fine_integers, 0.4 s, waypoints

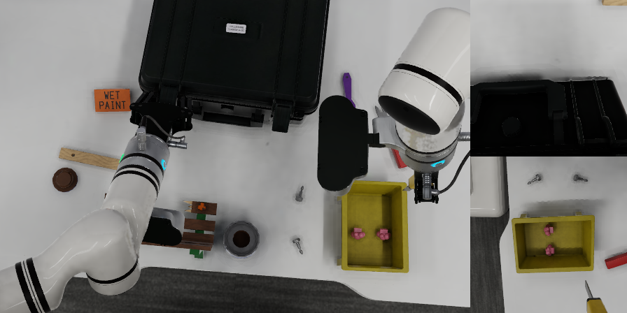R 330 -217 243, 0 -28 -96, 100 6 -2, 16. L 440 131 128, 78 -3 -62, 4 100 0, 32. Camera 156 3 975, 23 2 -97, 10 -99 0
33019,-21668,24302,20078,21325,-3069,1578,43985,13126,12819,429,22421,-227,3238

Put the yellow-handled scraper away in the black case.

33073,-21714,24271,20084,21393,-2922,0,44431,13080,14902,383,23284,-204,0
